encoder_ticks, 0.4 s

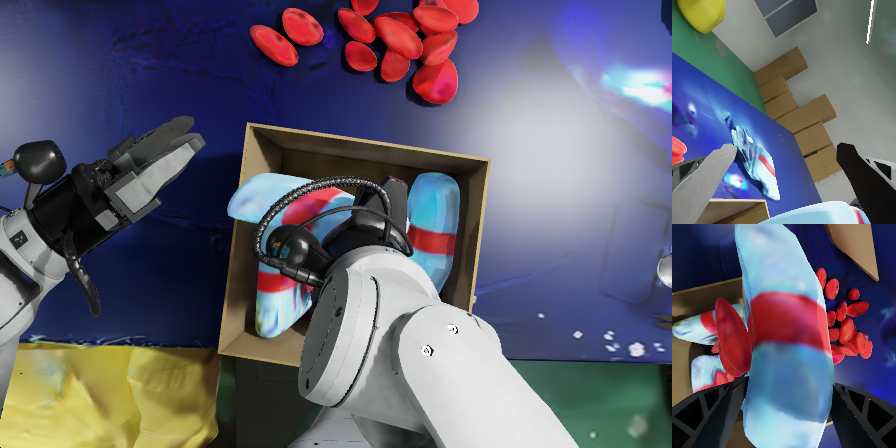R joints -87 85 127 -100 117 52 53, 317 20 495, 25 17 -96, 91 -39 17, 54. L joints 118 -16 -137 -124 -158 37 14, 410 177 498, 62 -78 -9, -34 -36 87, 81. Camera 336 -9 1098, -2 6 -100, 2 -100 -6
1054,3017,3495,914,3379,2643,2650,54,3386,1863,488,636,245,2470,2209,81

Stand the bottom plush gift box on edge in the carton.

964,3127,3505,930,3283,2547,2687,14,3386,1861,490,636,246,2467,2212,82
